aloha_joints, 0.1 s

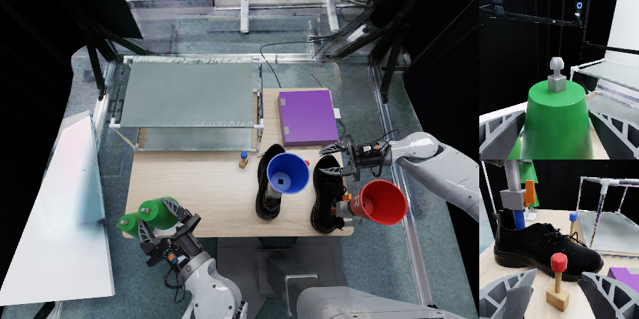R joints -59 -50 34 -64 38 -23 65, 384 -69 114, -3 95 -31, 100 3 1, 49. L joints 157 -57 -91 -137 -26 -23 63, 218 413 237, 71 67 -20, 69 -72 6, 62. Camera 165 202 792, 32 0 -95, -1 -100 0
[2.747, -0.993, -1.584, -2.383, -0.456, -0.408, 1.106, 0.79, -1.029, -0.865, 0.589, -1.117, 0.667, -0.402, 1.137, 0.62]

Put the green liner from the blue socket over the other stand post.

[2.756, -1.013, -1.576, -2.385, -0.427, -0.383, 1.117, 0.71, -1.029, -0.865, 0.589, -1.117, 0.667, -0.402, 1.137, 0.63]
